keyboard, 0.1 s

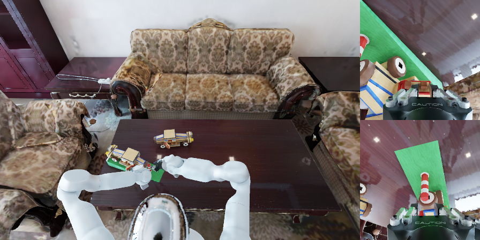R -218 1121 673, -58 70 42, -58 0 -82, 33. L -385 1152 657, -51 68 53, -76 -8 -64, 23. Camera 1262, -2 71 70, 100 3 0

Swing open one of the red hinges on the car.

L> d2 r5 s3
